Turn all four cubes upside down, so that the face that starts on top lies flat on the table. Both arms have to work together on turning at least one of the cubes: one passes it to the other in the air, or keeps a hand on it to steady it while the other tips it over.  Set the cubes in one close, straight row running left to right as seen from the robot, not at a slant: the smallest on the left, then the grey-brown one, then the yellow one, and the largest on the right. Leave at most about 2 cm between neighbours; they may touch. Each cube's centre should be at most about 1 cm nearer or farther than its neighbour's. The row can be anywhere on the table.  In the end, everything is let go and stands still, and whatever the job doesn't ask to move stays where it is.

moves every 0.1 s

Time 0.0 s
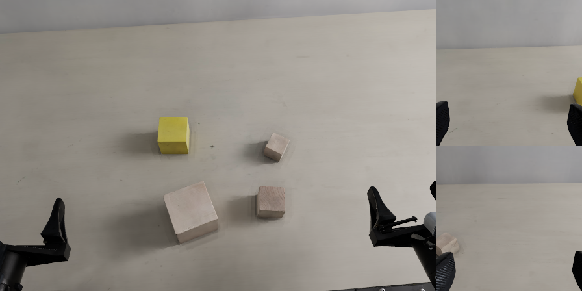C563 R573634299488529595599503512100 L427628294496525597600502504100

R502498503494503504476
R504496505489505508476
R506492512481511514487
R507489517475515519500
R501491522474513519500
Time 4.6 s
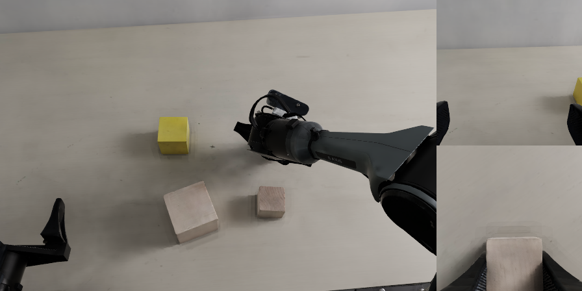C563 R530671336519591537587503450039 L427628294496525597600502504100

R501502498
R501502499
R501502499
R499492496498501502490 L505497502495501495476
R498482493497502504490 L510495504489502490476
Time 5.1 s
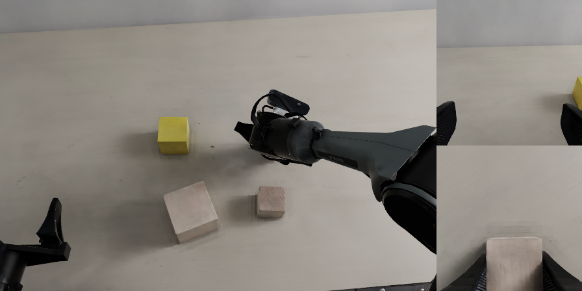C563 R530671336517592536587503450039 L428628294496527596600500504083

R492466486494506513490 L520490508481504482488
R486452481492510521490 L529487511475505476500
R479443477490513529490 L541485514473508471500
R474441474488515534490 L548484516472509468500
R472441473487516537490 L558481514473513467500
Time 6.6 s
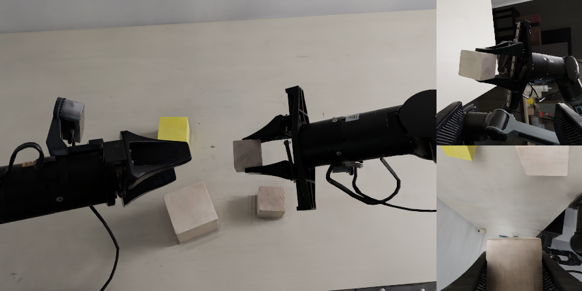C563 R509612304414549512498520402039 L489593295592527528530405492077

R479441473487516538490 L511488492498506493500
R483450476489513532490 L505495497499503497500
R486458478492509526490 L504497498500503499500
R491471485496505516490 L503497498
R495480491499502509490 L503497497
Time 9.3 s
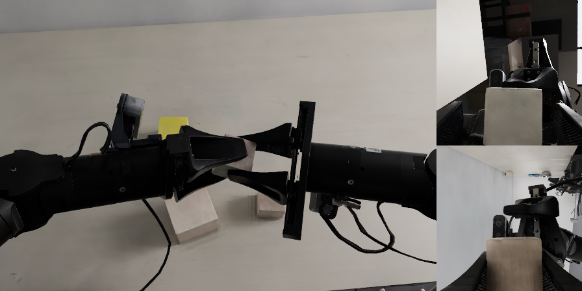C563 R504595296404518523477502403039 L504595297595523523525404493070

L501501503501499501460
L499501503500499501460
L499501502500499501460
L498502502500499501461
L498502502500499501461
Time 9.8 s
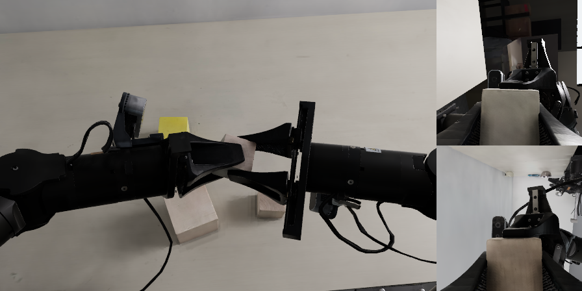C563 R504595296404518523477502403039 L505595297595523523525404493040

L499502502500499501461
L499502502
L499502502
L499502502
L499502501
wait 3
R500500500500500500538
R500501500499500500538
R500501499499500500532
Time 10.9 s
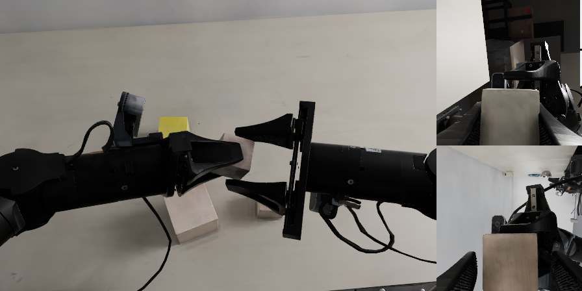C563 R504595296404518523477501403069 L504596298594525524527404493040

R500501498500499500512 L501499498
R511501495501499499500 L501499498
R523501492502498497500 L500499499
R534508494508498491500 L500513507501499507490
R539516496513497484500 L501526515502497516490
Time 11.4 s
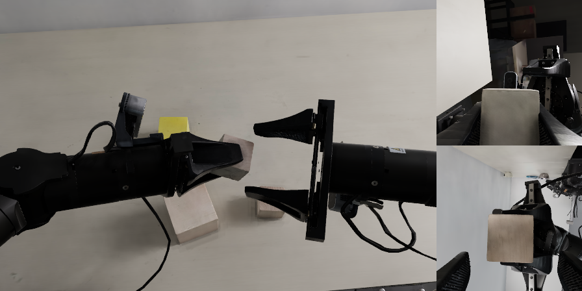C563 R511594295405520522479507403075 L504598299593528524531405493040

R536527503520496477500 L501543527503494526490
R532533509525496472500 L501553535504492532490
R531533513529494469500 L501554537504492533490
R531532516530494468500 L501551536505492532490
R532531516530493467500 L501545534505492529490
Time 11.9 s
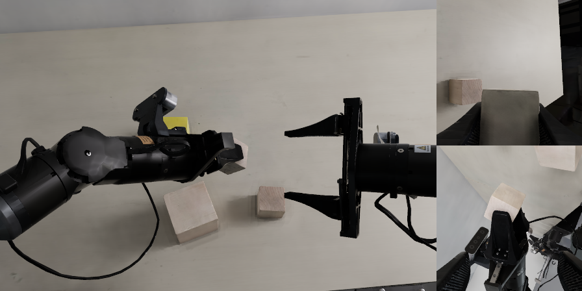C563 R523606298414545526497546411075 L505622310570565530569428495040

R534531517530493467500 L502540532506493527490
R535529518529493467500 L502538531505493526490
R536526520529493468500 L503538532506493526490
R531521517524494473500 L503543535506493529490
R527517514519495478500 L502548536506493532490
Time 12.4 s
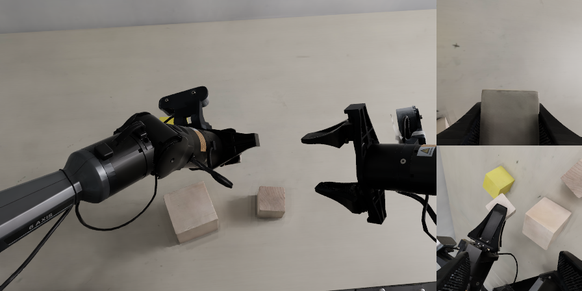C563 R534616303432563536530570435075 L504642323534587536593463501040

R517512509512498486500 L504552536505493533490
R511507506506500493500 L507553535505493533490
R506504504503501497500 L513547527505495524490
R504503502502501498500 L518540518504497516490
R504503502502501498500 L518528510503498507490
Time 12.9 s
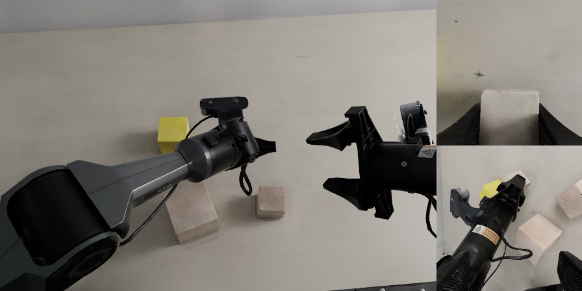C563 R536618304435566539536571440075 L506664333498592539600500506040

R504503502502501498500 L516520505
R503502502 L511512503
R502501501 L508508502
L507504502502501498490
L507503502502501498490
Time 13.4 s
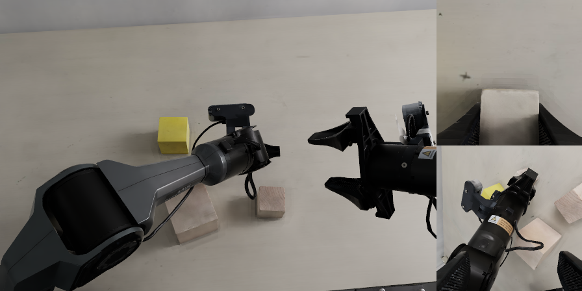C563 R537619304437566540537571441075 L509671335494592539600503508040

L506503501
L505502500
L505502500
L505503500
L504502499
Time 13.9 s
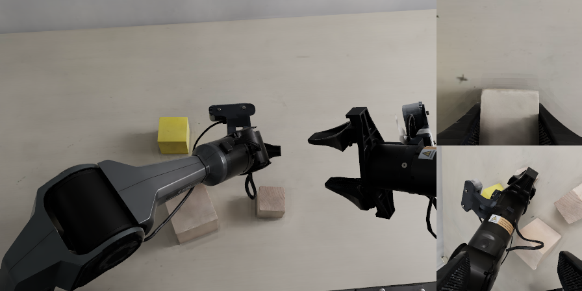C563 R537619304437566540537572441075 L509671335495591541600502507040

L503502499
L502502499
L502502499
L502502499
L501502499
L501502499
L500502499
L500501499
R507502502504496494510 L500501499500500499537
R514504505508491487510 L501501499500500499537
R523505508514485478506 L500500499500500500531
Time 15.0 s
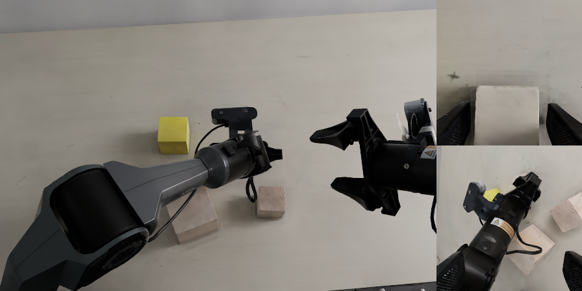C563 R540620305440568542546572448084 L511673334496591540600502506069

R529505511517480473500 L498493501500500500511
R533506513518478469500 L498479500
R535506513519477468500 L497468498
R535506513518478468500 L498451494
R534506514518479468500 L499439490502499500500
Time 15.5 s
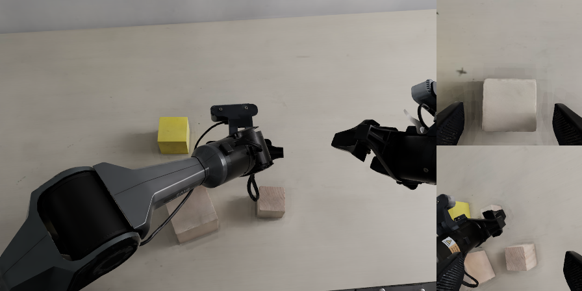C563 R552622309455576546580558483085 L510669333496592540600502506075

R529504514516483474500 L507443480504500499500
R524503513513486479500 L512452471505501499500
R514503508507492488500 L520473457507503500511
R507503504502497494500 L523487448509504500511
R503503502 L522497441510505500505
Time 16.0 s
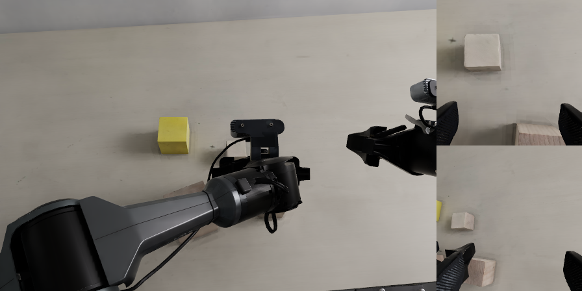C563 R560623313466578553593536507085 L519656316498589546600502501085

R502503502 L521501440511506499500
R501502502 L516499450510506498500
R500502502 L512496460508506497500
L507492480505503497500
L503490495503501497500
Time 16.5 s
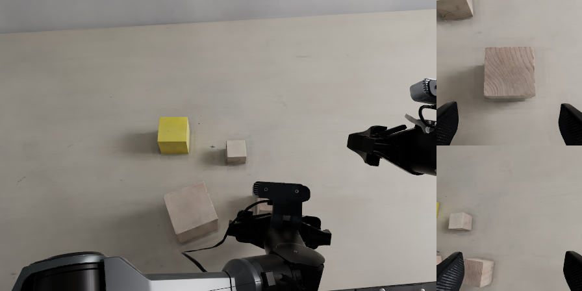C563 R561624313467578553593536506085 L526659297502584554600502492085

L501488503503500498500
L499488504
L499489504
L499489504
L499491503
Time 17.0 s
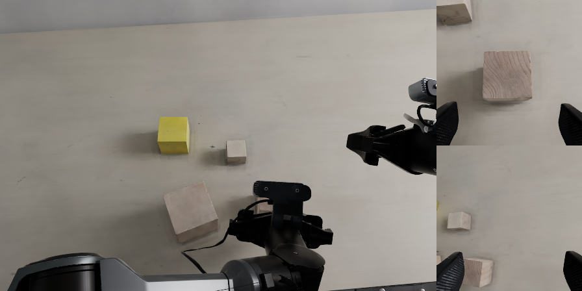C563 R561624314467579552593536505085 L527658297503583555600501492085

L498494503
L498497502
L498499501
hold
hold
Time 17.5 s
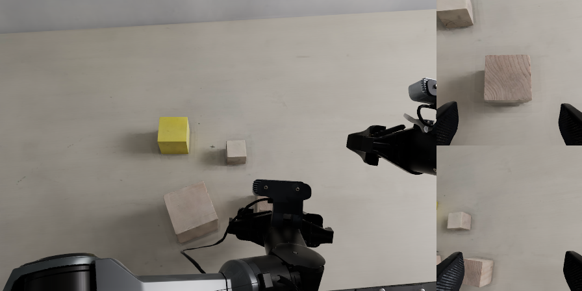C563 R561624314467579552593536505085 L526656298504583556600501492085

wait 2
L501506504499499500500
L502512508
L503521514499498499500
L505530518
L506533519
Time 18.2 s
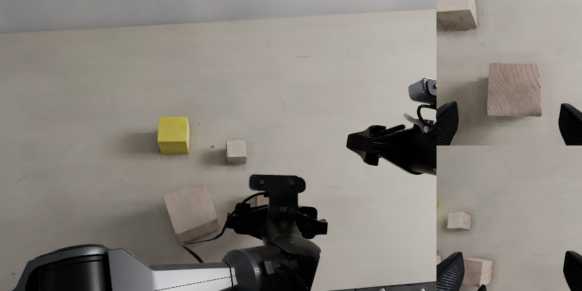C563 R561624314467579552593536505085 L526662302502583556600501495085

L506532518500500500500
L504525513
L503520510
L505513506
L505509504
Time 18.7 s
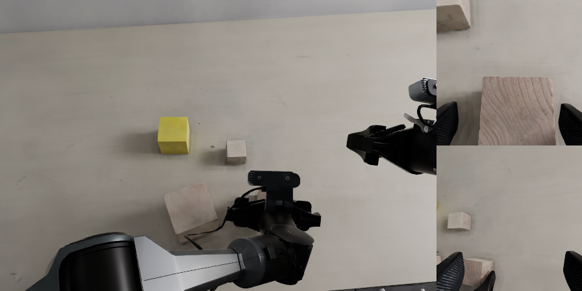C563 R561624314467579552593536505085 L526669307501582557600502495085

L505507502499501499460
L505506501499501499460
L505505500499501499460
L504505500499501499460
L504505500499500499460
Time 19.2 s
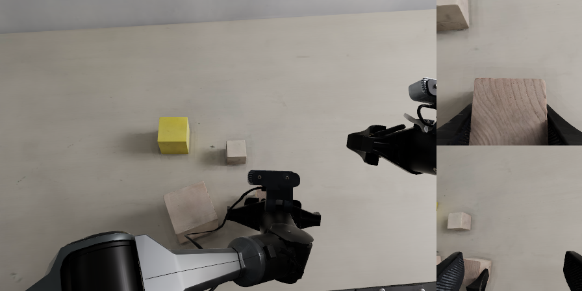C563 R561624314467579552593536505085 L526669307501583556600502495049

L504505500499500499460
L503505500499500500460
L502504499
L501504499
L500504499
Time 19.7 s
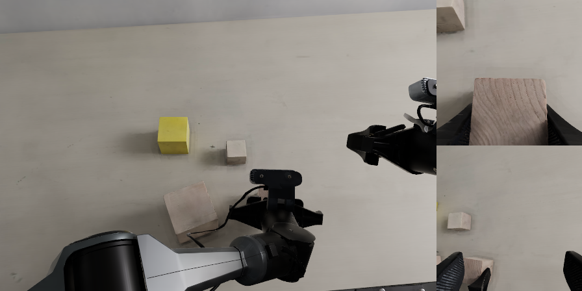C563 R561624314467579552593536505085 L527669308502582557600501495049

L500504499
L499504499
L499504498
L498492498
L497481498
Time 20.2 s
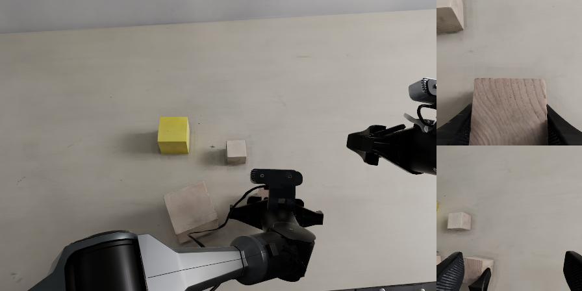C563 R561624314467579552593536505085 L527669308502583556600501495049

L496464497496498496490
L495448497494496491490
L492440498489492482490
L488440497485489475490
L484445496481486470490
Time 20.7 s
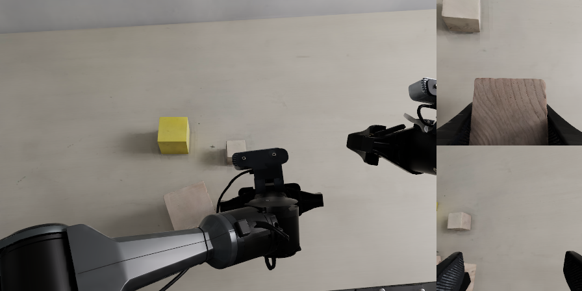C563 R561624314467579552593536505085 L523653306512589544598482508049

R499500499500499501500 L484448495479485466490
R488494495500496506500 L484449494479484465490
R476487491500492511500 L484449494479484465490
R459477485500488519500 L484448495480485465490
R447469480501484524500 L484448495480485465490
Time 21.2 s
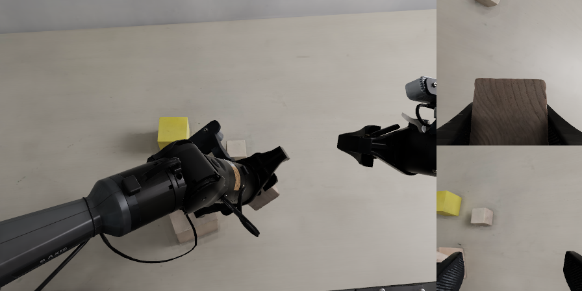C563 R553620311453574549587547513085 L515637305545586524575449543049

R440463478501482528500 L484448495481485465490
R437460476501480529500 L484449495481485466490
R435459475502479530500 L483448495481485465490
R435458475502479530500 L482447494480485465490
R438460475502480530500 L481448492480485465490
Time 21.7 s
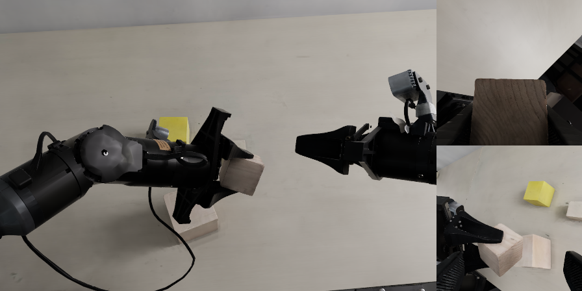C563 R531606303421550536561573532085 L508622304574565518535440572049

R441463476500480529500 L481448491479485465490
R452472479499484523500 L481449490480486465490
R462479485499487518500 L481450490481486466490
R478490492498493511500 L484457490485490472490
R490498496499496506500 L487463491489492477490
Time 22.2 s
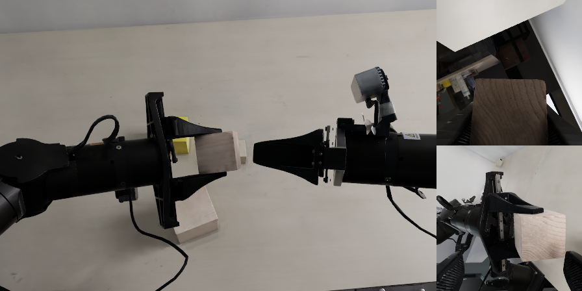C563 R513594295404524517528586541085 L499606304591533526490457590049

R497502498498499502500 L492475491494496485490
R498503499 L496483491498499491490
R499503499 L499488491500501495490
R499503499 L500489491501502497490
R499503499 L500490491502502497490
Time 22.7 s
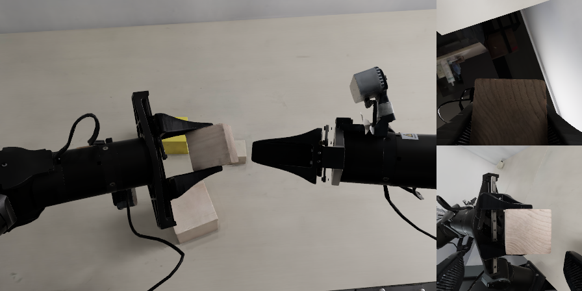C563 R513594296404523517528587541085 L498603303592525530480465591049

R499502499 L500490492502503497490
R499501499 L500492493502502498490
L500495495
L500497498
hold
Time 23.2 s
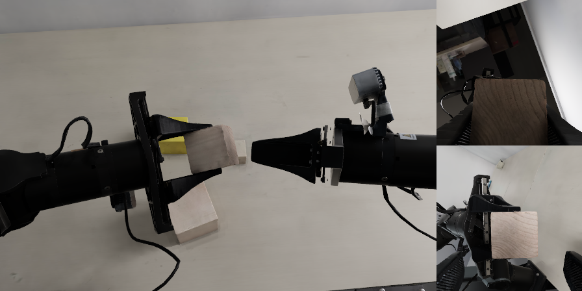C563 R512594296404522517528587540085 L497600302593522529480463591049

hold
hold
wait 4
R492503503501500501500
R485506507
R475509511501500501500
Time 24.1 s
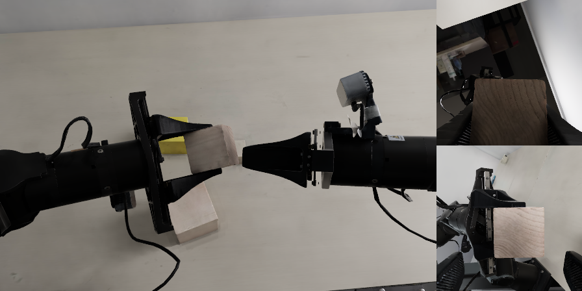C563 R509596295403521513525588540085 L497600302593522529480463591049

R469510513
R471508511
R476503509502502500500
R485498507
R491496506
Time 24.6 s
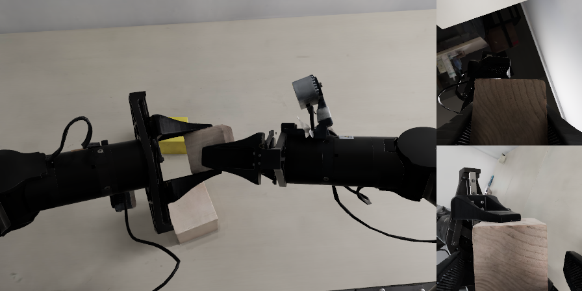C563 R499600297403522513526589539085 L497600302593522529480463591049

R496495505502501500460
R498496504502501500460
R500496504502501500460
R500496503502501500460
R500496504502501500460
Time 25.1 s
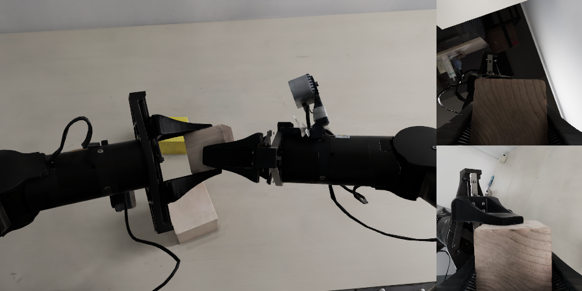C563 R498600297403522513525589539049 L497600302593522529480463591049

R500496504502501500460
R500496503502501500460
R500497503
R500497503
R500497503
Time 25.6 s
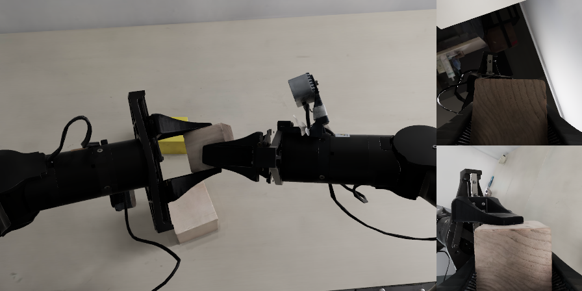C563 R498599297403522514526588540049 L497599302593522530480463591049

R500498502
R501498502
L501501498
L501501498
L501501498
L501501499
L501501499
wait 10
L500501499500501500537
L500501499500501500537
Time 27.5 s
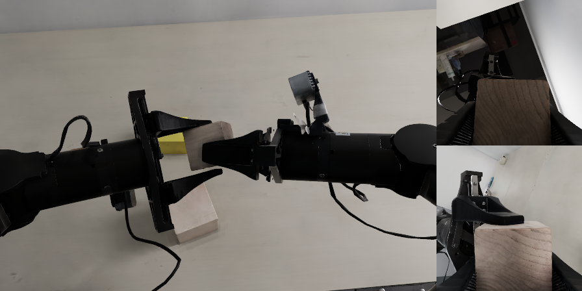C563 R498598298403522515526588541049 L498599301593522529481463591064

R500501499 L500501499499501500531
R500505496500498499490 L498502502499499501511
R502514499505493493490 L487501500500499502500
R503522503509489488490 L476499496500500503500
R507535510516482479490 L469503494503502509500
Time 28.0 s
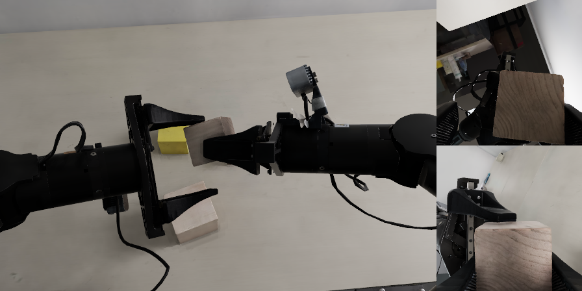C563 R498601301404527512529583548049 L494600299593525526484463592085

R510544516520478473490 L467508492506504514500
R516551521523474470490 L477519494510507523500
R520555523523473468490 L486525497514509530500
R524556525522472467490 L493530500516511534515
R528556527521473467490 L496533503516511535515
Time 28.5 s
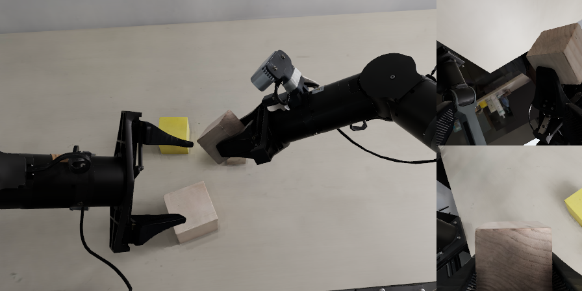C563 R504619313420560496532547582049 L488610294582555516516451586095

R533556529520472467490 L498535506516510535508
R537556531519472466490 L498535508517510535500
R540554533517472466490 L499533508517510535500
R543553534516473466490 L500532509517511534500
R540548530513477470490 L501531509517511534500
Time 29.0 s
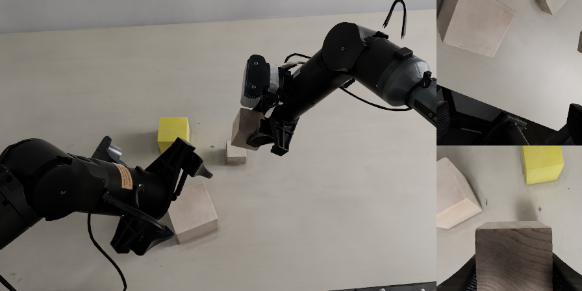C563 R517638329455589495510511599049 L488626293546587515558457569099

R536543526511480474490 L502530508517512534500
R524533515506487483490 L502530506517512534500
R515526508503492489490 L501531504517512534500
R507521503501497495490 L502531504516512533500
R504520501501499497490 L503530504515513532500
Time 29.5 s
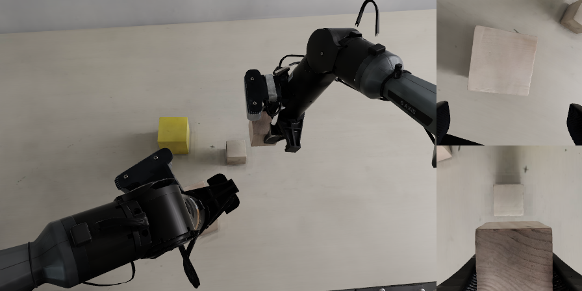C563 R524648335472596497496502600049 L490640292503596528587484547099

R504524499 L503524503512510527500
R504528497 L502519502510508522500
R503535496498499498490 L502510503506504512500
R503540496 L502503504504501504500
R502539495 L502499504
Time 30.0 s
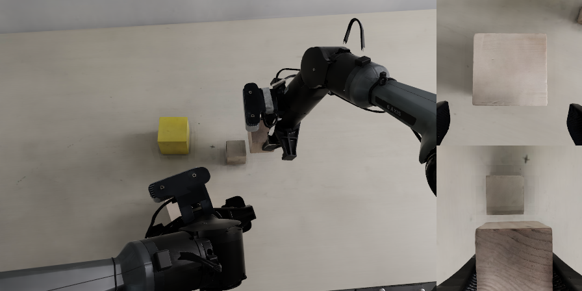C563 R524659336473596498495501600049 L491647292484592537593502536099

R502536495 L502498504
R502528494 L502498504
R502522494 L502498504
R503516494 L501498503
R503514493497500498490 L501499502
